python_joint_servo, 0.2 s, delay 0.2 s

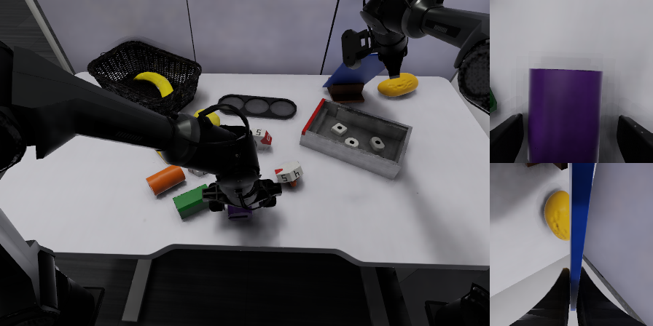R joints 18 123 -104 -46 56 -52, 535 -293 174, 54 -45 -71, 82 8 57, 4. L joints -62 104 -54 24 42 -84, 218 41 24, 26 4 -96, 13 -99 0, 71. Camera -93 16 536, 63 4 -77, 5 -100 -1
right.servo_j([0.307, 2.150, -1.814, -0.799, 0.971, -0.911])
right.gripper.move(0.004)
left.servo_j([-1.080, 1.813, -0.946, 0.426, 0.729, -1.459])
left.gripper.move(0.071)

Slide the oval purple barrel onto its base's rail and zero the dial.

right.gripper.move(0.000)
left.servo_j([-1.079, 1.825, -0.934, 0.425, 0.720, -1.459])
left.gripper.move(0.072)
